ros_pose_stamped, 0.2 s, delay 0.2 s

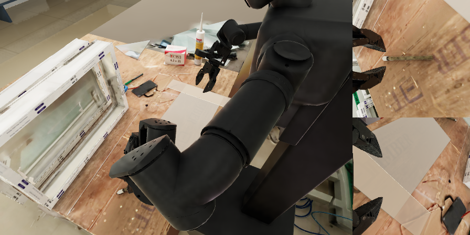R 300 -208 30, 24 50 -83, 68 -70 -23, 94. L 348 413 41, 26 32 -91, -78 63 0, 39. Camera 43 618 781, 29 -60 -75, -90 -43 0
right_pose: {position: {x: 0.2996, y: -0.2076, z: 0.0297}, orientation: {x: -0.898, y: -0.330, z: -0.209, w: 0.203}}
right_gripper: {position: 0.0941}
left_pose: {position: {x: 0.3477, y: 0.4134, z: 0.0413}, orientation: {x: -0.422, y: 0.881, z: 0.091, w: 0.191}}
left_gripper: {position: 0.0387}

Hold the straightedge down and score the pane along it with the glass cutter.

right_pose: {position: {x: 0.2962, y: -0.2144, z: 0.0242}, orientation: {x: -0.824, y: -0.453, z: -0.240, w: 0.242}}
right_gripper: {position: 0.0944}
left_gripper: {position: 0.0375}
